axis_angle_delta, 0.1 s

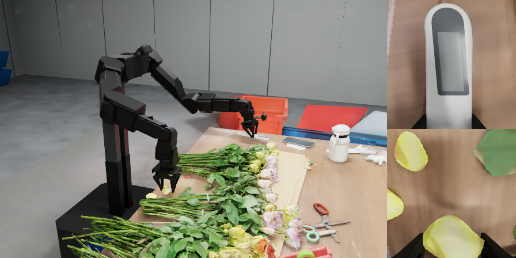R 438 -536 56, 0 0 -100, 100 -1 0, 46. L 639 205 44, 34 -7 -94, -20 -98 0, 33. Camera 973 -1739 788, -31 89 -34, 94 33 0

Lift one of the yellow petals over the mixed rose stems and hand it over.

right position: -0.1 0.9 0.2; rotation: 0.85 0.09 -0.52 0.8; gripper: 4.4
left position: -1.0 0.7 -0.1; rotation: 0.13 0.18 0.97 1.0; gripper: 2.0
